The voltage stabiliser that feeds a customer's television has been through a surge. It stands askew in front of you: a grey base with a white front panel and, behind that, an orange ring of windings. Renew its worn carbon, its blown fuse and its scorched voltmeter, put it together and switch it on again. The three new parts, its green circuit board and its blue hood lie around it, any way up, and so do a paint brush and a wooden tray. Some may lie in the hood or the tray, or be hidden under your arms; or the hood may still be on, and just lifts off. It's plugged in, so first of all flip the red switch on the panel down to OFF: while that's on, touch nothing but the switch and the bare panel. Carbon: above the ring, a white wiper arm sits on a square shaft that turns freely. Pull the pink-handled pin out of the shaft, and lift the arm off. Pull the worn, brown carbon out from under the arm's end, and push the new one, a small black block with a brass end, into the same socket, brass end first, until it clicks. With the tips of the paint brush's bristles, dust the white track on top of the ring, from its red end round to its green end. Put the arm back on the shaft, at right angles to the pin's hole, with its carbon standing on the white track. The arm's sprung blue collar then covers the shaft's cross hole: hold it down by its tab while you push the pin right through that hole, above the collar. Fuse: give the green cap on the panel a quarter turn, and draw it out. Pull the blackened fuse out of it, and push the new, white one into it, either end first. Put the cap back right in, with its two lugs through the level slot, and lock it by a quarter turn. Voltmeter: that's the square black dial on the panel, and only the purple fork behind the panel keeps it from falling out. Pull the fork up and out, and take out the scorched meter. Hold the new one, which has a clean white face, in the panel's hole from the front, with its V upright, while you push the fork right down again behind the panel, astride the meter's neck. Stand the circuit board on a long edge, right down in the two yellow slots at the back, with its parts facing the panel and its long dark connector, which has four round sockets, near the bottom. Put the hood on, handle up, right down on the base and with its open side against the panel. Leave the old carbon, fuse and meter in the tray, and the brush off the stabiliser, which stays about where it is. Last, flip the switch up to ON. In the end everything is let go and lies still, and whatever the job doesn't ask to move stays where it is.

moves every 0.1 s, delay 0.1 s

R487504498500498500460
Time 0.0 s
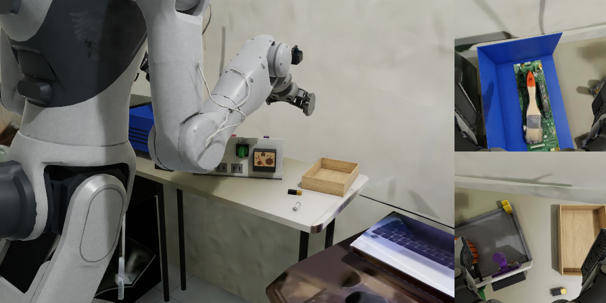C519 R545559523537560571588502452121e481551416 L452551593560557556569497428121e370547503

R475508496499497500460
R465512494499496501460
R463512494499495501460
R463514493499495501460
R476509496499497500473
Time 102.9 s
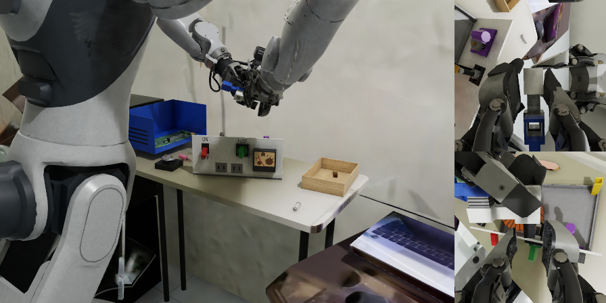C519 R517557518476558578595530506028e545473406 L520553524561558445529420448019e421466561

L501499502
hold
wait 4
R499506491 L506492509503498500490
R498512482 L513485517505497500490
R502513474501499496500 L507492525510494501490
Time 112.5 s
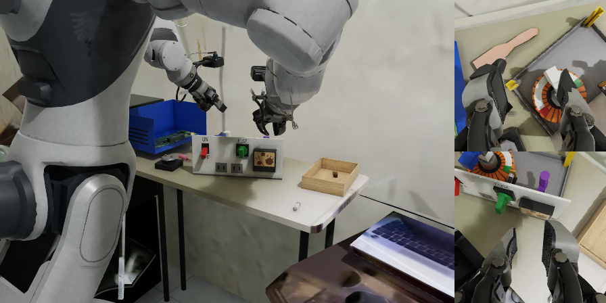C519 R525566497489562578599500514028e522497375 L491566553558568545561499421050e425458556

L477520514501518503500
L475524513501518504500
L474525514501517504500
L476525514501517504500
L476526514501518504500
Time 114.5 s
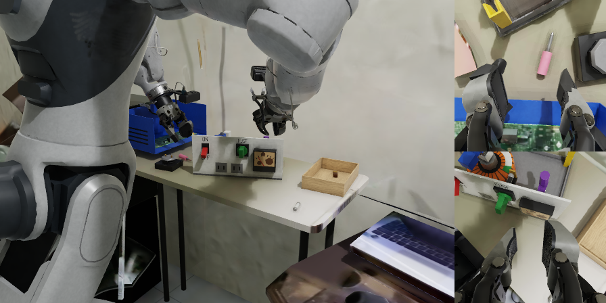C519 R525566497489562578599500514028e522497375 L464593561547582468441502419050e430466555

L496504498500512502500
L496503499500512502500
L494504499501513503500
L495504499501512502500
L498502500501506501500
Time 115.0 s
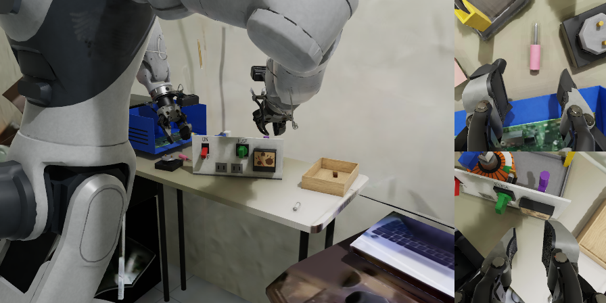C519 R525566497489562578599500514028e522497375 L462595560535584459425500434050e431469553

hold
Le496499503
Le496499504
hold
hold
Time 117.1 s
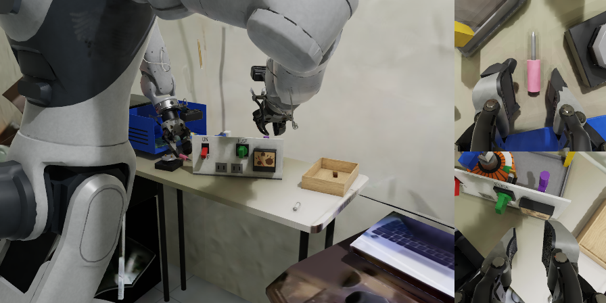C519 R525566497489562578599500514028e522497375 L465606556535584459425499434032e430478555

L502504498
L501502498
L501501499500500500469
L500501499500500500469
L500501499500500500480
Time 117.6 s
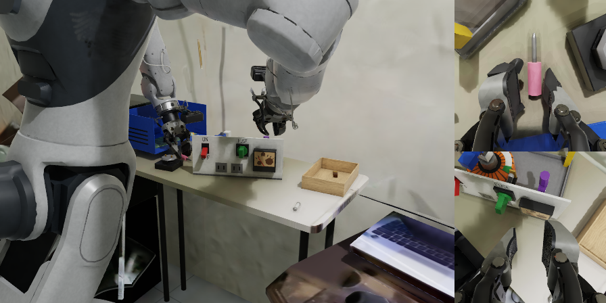C519 R525566497489562578599500514028e523497376 L465607556535584459425499434014e431479555

L500501499500500500487
L500501499500500500487
L500501499500500500487
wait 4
R496500511498500500472 L500488499
R492501521497500500472 L500476499
R486499530495498499484 L505468499499499501490
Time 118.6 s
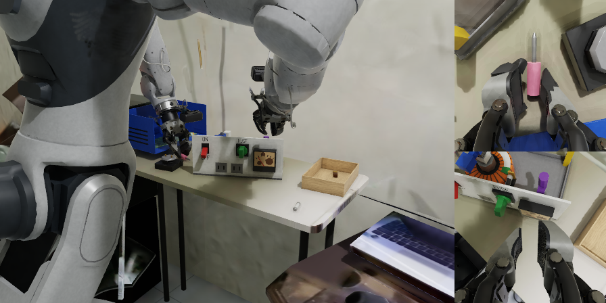C519 R524566501490563577599502512000e529491383 L464603555534585459425499434013e431476554

R483501531493498498500 L507467496497498501490
R481505528492496497500e539449582 L507471494497497501490
R470508526493495499500e522477566 L509474492495495503490
R469507524494497500500 L512475489493493505490
R469506523495498500500 L514477490493493505490e496484500
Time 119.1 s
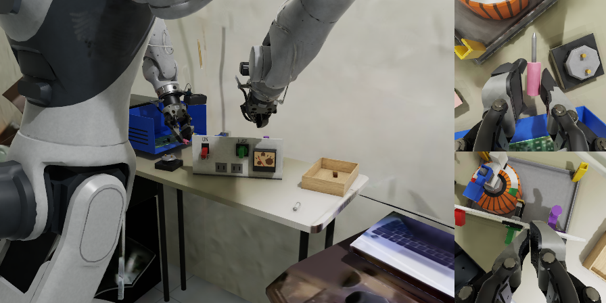C519 R516567515490570571599502511000e546472414 L468590551533583455431488429013e431465553

R468505522496498500500 L514481495493493505490e494490503
R466505521496498500500 L515482499492492504490
R468504521496498500500 L515484502492492504490
R468508520496499501500 L515486504492492505490
R468513519495499501500 L516486506492492505490
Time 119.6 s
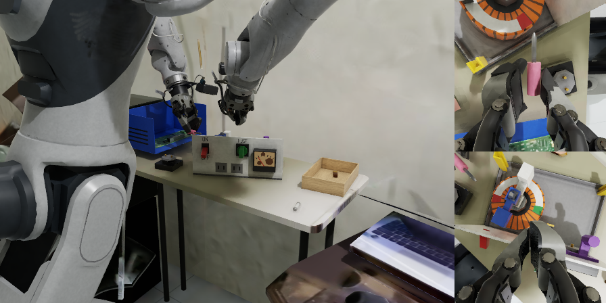C519 R502569526490574566599503511000e548473435 L473582549531579447443471423013e431463553

R470513515495499500500 L514489505493493504490
R475516511495499500500 L514490504492492505490
R479519508495499501500 L515490503490490507490e496509506
R487514504496499500500 L511493503494494504490e492506509
R494506501 L509500495493493503490
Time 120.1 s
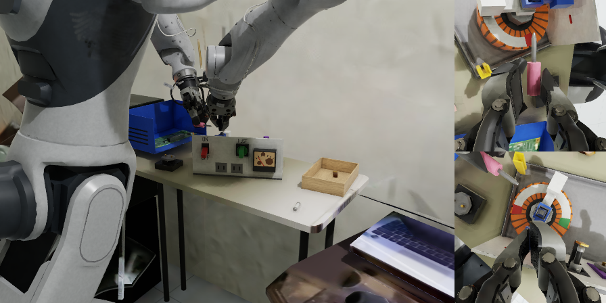C519 R492576531489579560599505512000e546477450 L480577550531574440458455422013e429466555

R499502500 L507505489491492505490
L507503489492493504490
L506502492495495501490
L503504493497497501490
L501506494498498502490e490509508
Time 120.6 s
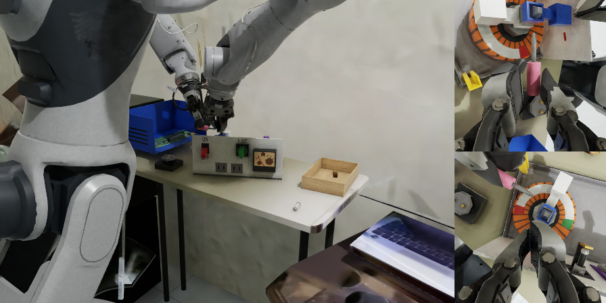C519 R491576531489579560599504512000e545477451 L482580545532570436469444423013e424471560

L500505495e487509510
L503501496498498500490
L502502495497498500490
L501504495498498501490
L501503497e489508507
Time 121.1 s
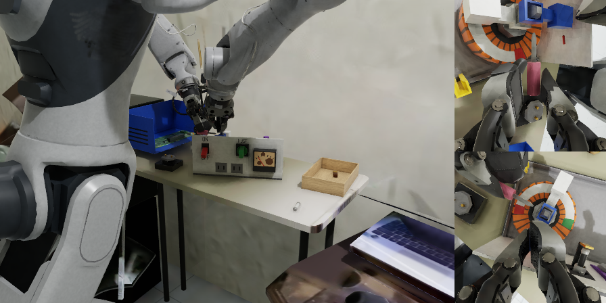C519 R491576531489580560599504512000e545477451 L482582542532569435472441424013e422474562

Le489506507
L502498500
L502498501
L501499501
L501499502
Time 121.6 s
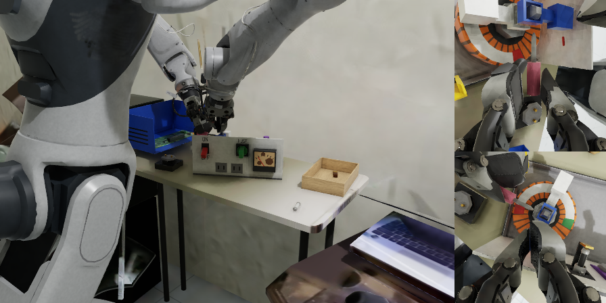C519 R491576531489580560599504512000e545478452 L482583542532569435473441424013e420476563

L501499502
L501499501
L501499501
L501499502
L501499502
L501499501
L501499501
L501499502
R500505501 L501499502
R501510501 L501499501
R500510502 L501498501
R500508501 L501498502
R500507501 L501499502
R500506500 L501499502
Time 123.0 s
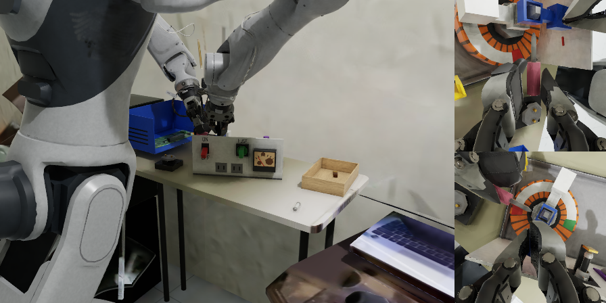C519 R492580532489580559599505512000e545480453 L481583542532569435473441424013e420476563

R500506500 L501499502
R500507500 L501499502
R500507500 L501498502
R500504499 L501498502
L501499502
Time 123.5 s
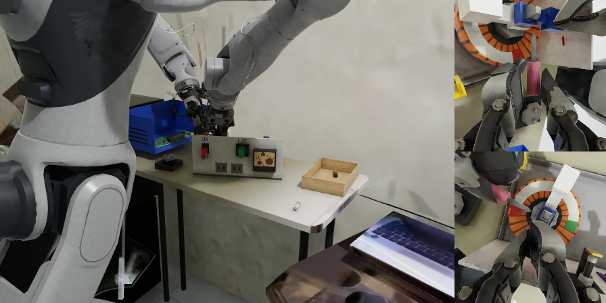C519 R492583532489580560599504512000e544481454 L481583542532569435473441424013e420476563

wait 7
L503500499498500500490
L505501499497501500490
L505502498
L504502498e492510505
L503502497e489509506
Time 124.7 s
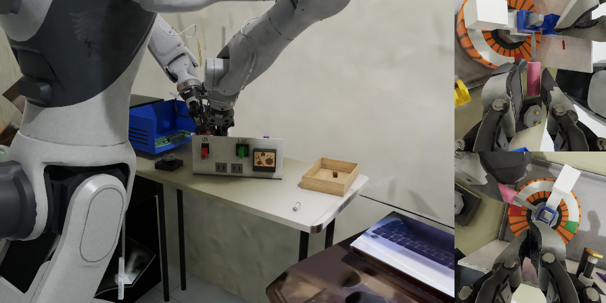C519 R492583532489579560599504512000e544481454 L483583542531568433472439426013e420479563

L504501498
L504501498
L504501498
L505500497e494507503
L505501497e492509504
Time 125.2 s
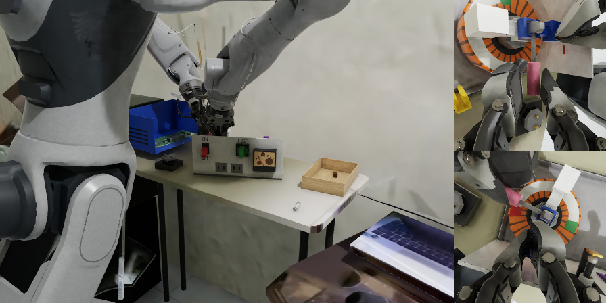C519 R492583532489579560599504512000e544481454 L485583541531568433472439426013e418481564

L504500498
hold
hold
hold
L502501499
L505500498
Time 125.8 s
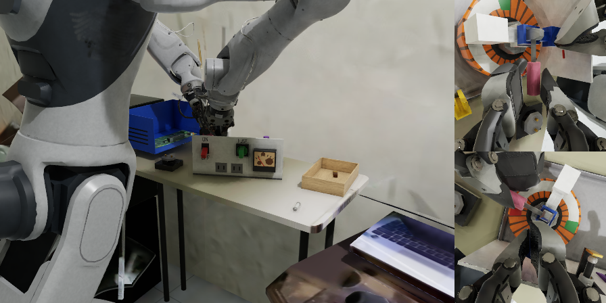C519 R492583532489579560599504512000e544481454 L486583541532567433472439426013e416484565

L505500498
L505500498
L506500497e497508501
L505500498e495509502
L506500498500500500490
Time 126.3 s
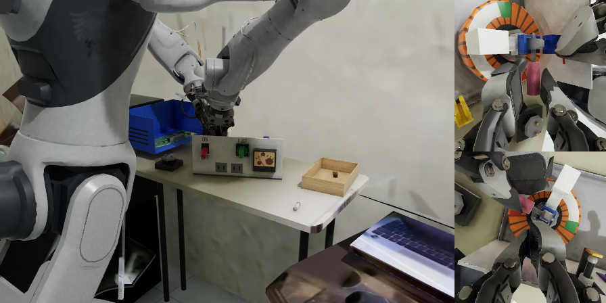C519 R492583532489579560599504512000e544481454 L489583540531567433472439426013e417485564

L507500498
L506500498
L502500499
Le496504502
Le496504502
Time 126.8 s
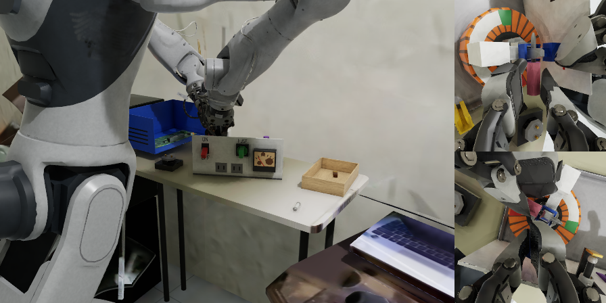C519 R492583532489579560599504512000e544481454 L490583539531568433472439426013e417486564

hold
hold
hold
R500495499
R500491499 L499500500
R501489500
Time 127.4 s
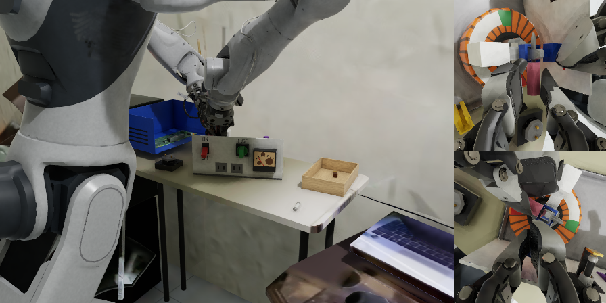C519 R491582531489580559599505513000e544481453 L491583539531567433472439426013e416487564

R501491502
R501492502
R500491502 Le493506502
R500490502 Le492508503
R500489503
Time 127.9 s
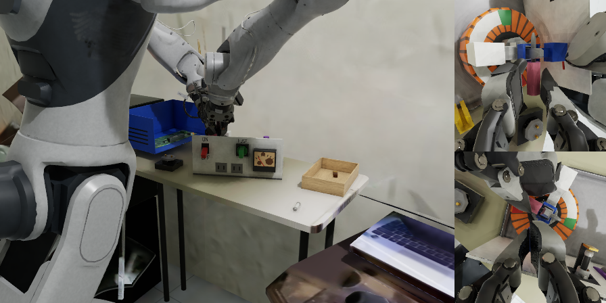C519 R491579531489580559599505512000e545479452 L490583539531568433472439426013e415488565

R501490502
R501493502 L499501500500500501514
R501496502 L499501500500500501513
R500497502 L500500500500500500511
R500497502
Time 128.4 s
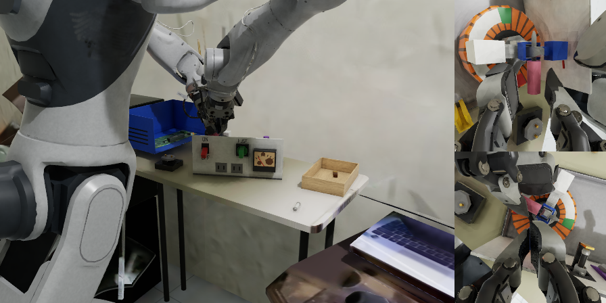C519 R492577531489580559599505512000e545478452 L490583539531568433472439426025e414489565

R500497502
R500497501
R500497501
R500498501
R501498501
R501498501
hold
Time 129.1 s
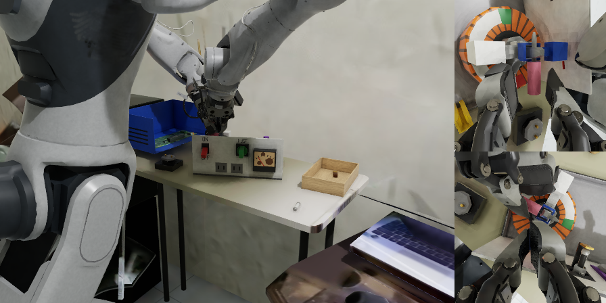C519 R492576532489580559599504512000e545477450 L490583539531568433472439426025e413488566

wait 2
R501488495 L497490506
R502478489 L494479513
R511483480499503501540 L494475517
R519495473498505500540 L495478514
R521502472498506500540 L495482510
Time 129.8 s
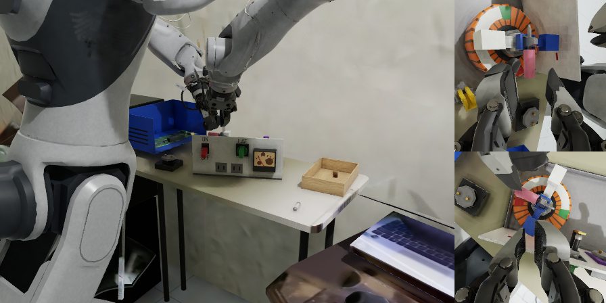C519 R495571524490581559599505509029e547473443 L488575544531568433472439426025e411484568

R521506473498506500521 L497490506e490500504
R522510473498507500508 L499496502e492506503
R523512472498508500500
R514508482498505500500
R514508482498505499500
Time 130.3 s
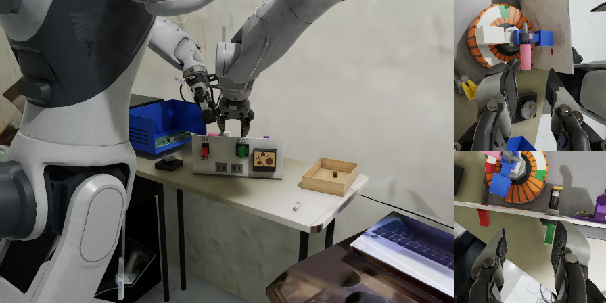C519 R504575512496583556600505499049e548473430 L488572546531567433472439426025e407484569

R518509477498506499500
R522513471498507500500 Le495507501
R515508483499504500500 Le495508501
R515508482499505500500
R519509478499506500500
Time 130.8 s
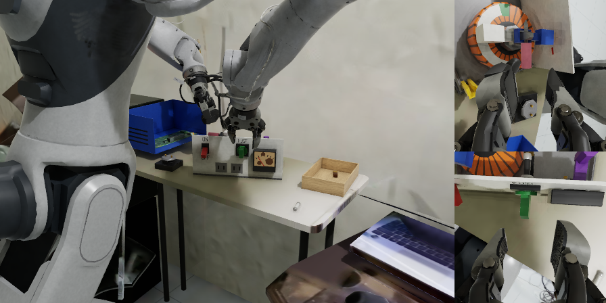C519 R512579502502584554599504490049e548474420 L487573546531568433472439426025e406485569

R522513471498507500500
R514508482498505500500
R515508482498505500500
R520510477498506499500 Le495508500
R524514471497508499500 Le495509501
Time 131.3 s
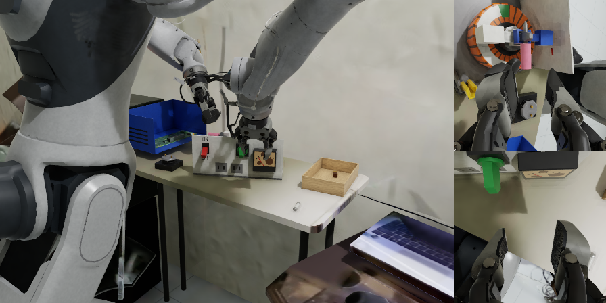C519 R520584490507586550598503481049e546476409 L487573546530568434472440425025e406486569

R516508482499505500500
R516508482499505500500e491507476
R520510477498506499500
R524513471498508499500
R516507483499506500500
